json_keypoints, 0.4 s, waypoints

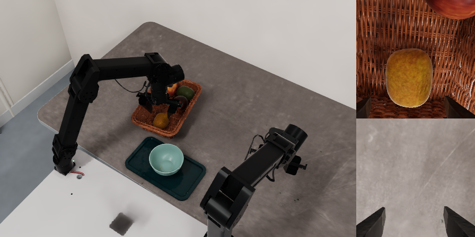R 347 -335 131, 45 9 -89, 18 -98 0, 52. L 344 123 82, 1 -1 -100, 23 -97 1, 66. Camera -364 -411 1154, 53 34 -78, 54 -84 0
{"right": {"points": [293.3, -345.9, 237.5, 340.5, -300.0, 130.9, 353.6, -370.9, 130.6]}, "left": {"points": [343.6, 123.9, 201.5, 354.1, 80.8, 81.9, 334.7, 164.9, 81.1]}}

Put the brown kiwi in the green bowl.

{"right": {"points": [293.2, -345.6, 237.6, 340.4, -299.3, 131.0, 353.6, -371.0, 130.6]}, "left": {"points": [345.2, 123.3, 149.8, 358.7, 76.4, 30.6, 337.5, 168.1, 29.2]}}
